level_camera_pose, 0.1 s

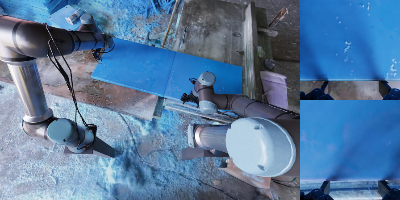R 284 889 399, 0 100 0, 96 0 -29, 88. L -362 890 813, -1 100 1, -28 0 -96, 88. Camera 908, 2 90 44, 100 -2 0
R571722350500600500596500471088 L410723453499600501472500404088

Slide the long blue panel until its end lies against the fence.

R574722349500600500596500472088 L413723451500600500473500404088
